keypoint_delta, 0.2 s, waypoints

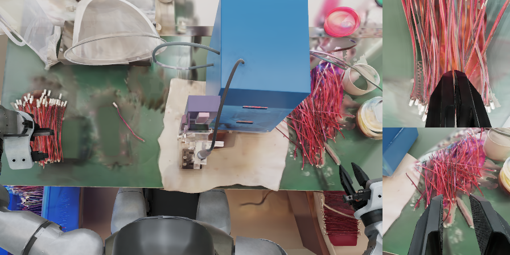R 396 740 0, -16 47 87, 98 1 18, 24. L -326 821 87, 0 100 3, -100 0 -7, 0. Camera 855, 6 99 12, 100 -6 0

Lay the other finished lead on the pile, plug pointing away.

R500500500500500500500500500 L510481500487500498515500501
